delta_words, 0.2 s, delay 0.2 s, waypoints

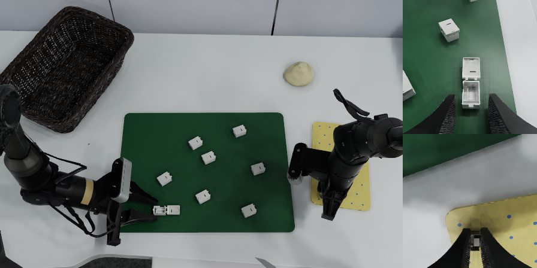R 247 850 356, 1 100 1, 32 -1 95, 10. L -107 849 320, 81 58 -1, 0 -1 -100, 29. Camera 866, -1 86 50, 100 1 0

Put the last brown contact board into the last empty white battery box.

R left 29 up 17 near 2 tipaway 1 cw 16 tipleft 1 close 4 L right 4 up 13 close 17
